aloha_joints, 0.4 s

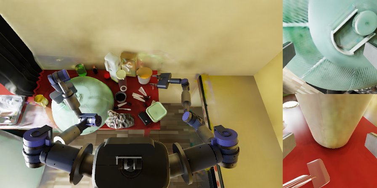R joints 136 -86 -46 -29 40 73 -103, 708 -145 53, 31 84 -44, 94 -35 1, 90. L joints 40 101 -111 -107 41 144 -14, 423 486 222, 4 3 -100, 66 -75 1, 90. Camera -92 -32 1332, 46 -1 -89, 0 -100 1
[0.690, 1.756, -1.942, -1.865, 0.721, 2.507, -0.243, 1.00, 2.381, -1.494, -0.810, -0.509, 0.701, 1.273, -1.802, 1.00]

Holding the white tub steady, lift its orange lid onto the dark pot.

[0.690, 1.756, -1.942, -1.865, 0.721, 2.507, -0.243, 1.00, 2.467, -1.474, -0.721, -0.258, 0.632, 1.129, -1.910, 1.00]
